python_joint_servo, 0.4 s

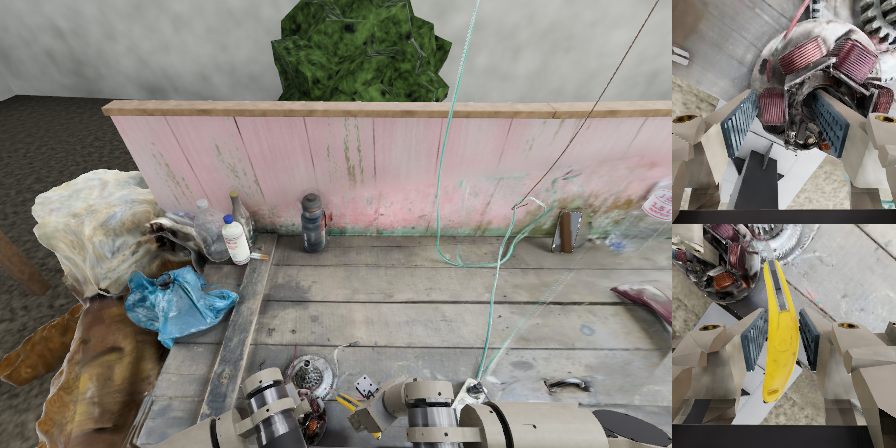R joints 144 -102 4 85 33 -87 -127, 360 -58 119, 25 18 -95, 62 -78 1, 26. L joints -99 -116 153 -72 16 93 -94, 360 103 34, 13 -1 -99, 50 -86 7, 46. Base. Camera 124 0 827, 75 0 -66, 0 -100 0
right.servo_j([2.510, -1.775, 0.065, 1.475, 0.571, -1.513, -2.215])
right.gripper.move(0.026)
left.servo_j([-1.722, -2.028, 2.671, -1.253, 0.271, 1.624, -1.647])
left.gripper.move(0.046)
base.move(0.000, 0.000, 0.000)

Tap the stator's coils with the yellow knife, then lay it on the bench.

right.servo_j([2.491, -1.710, 0.064, 1.496, 0.511, -1.450, -2.208])
right.gripper.move(0.000)
left.gripper.move(0.047)
